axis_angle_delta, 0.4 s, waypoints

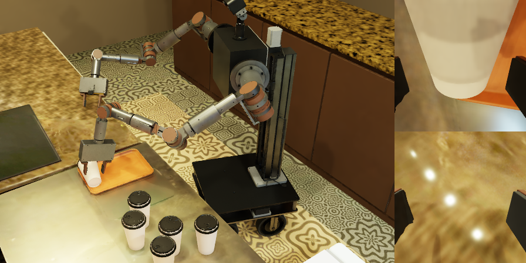R 807 -233 94, 23 66 -71, 95 -32 1, 72. L 822 315 77, 26 12 -96, -93 -22 -28, 72. Base. Camera 735 1916 1338, -19 -80 -56, -97 23 0

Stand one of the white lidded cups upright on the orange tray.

right position: 0.0 0.0 0.0; gripper: 7.2
left position: 0.8 0.4 -3.5; rotation: 0.81 0.49 -0.32 0.2; gripper: 7.2
base: 0.0 0.0 0.0
